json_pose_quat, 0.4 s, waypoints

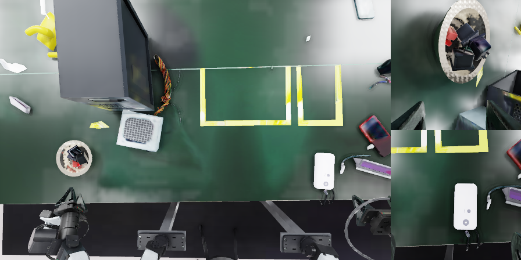R 277 -353 326, 51 0 -86, -1 -100 0, 98. L 231 626 136, 69 26 -67, 66 14 74, 51. Camera 463 143 962, 2 2 -100, 0 -100 -2
{"right": {"position": [0.277, -0.353, 0.326], "rotation": [0.001, -0.965, 0.005, -0.262], "gripper": 0.098}, "left": {"position": [0.231, 0.626, 0.136], "rotation": [0.214, 0.558, 0.725, 0.343], "gripper": 0.051}}

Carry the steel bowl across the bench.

{"left": {"position": [0.252, 0.634, 0.093], "rotation": [0.236, 0.519, 0.755, 0.323]}}
